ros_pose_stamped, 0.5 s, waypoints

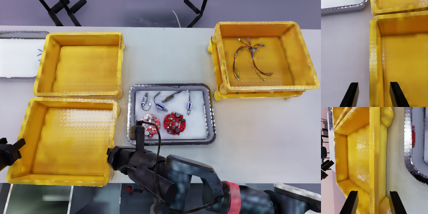R 126 157 91, 27 71 -65, -1 -67 -74, 45. L 156 513 93, 64 7 -76, -3 -99 -11, 44. Camera 130 17 611, 29 -1 -96, 1 -100 1
right_pose: {position: {x: 0.1261, y: 0.1573, z: 0.0908}, orientation: {x: -0.905, y: 0.062, z: -0.122, w: 0.402}}
right_gripper: {position: 0.0448}
left_pose: {position: {x: 0.1556, y: 0.5127, z: 0.0932}, orientation: {x: -0.939, y: 0.030, z: -0.340, w: 0.047}}
left_gripper: {position: 0.0441}

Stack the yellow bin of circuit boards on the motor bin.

right_pose: {position: {x: 0.1389, y: 0.1884, z: 0.0636}, orientation: {x: -0.904, y: 0.063, z: -0.125, w: 0.404}}
right_gripper: {position: 0.0454}
left_pose: {position: {x: 0.1858, y: 0.5148, z: 0.0615}, orientation: {x: -0.937, y: 0.029, z: -0.344, w: 0.047}}
left_gripper: {position: 0.0453}
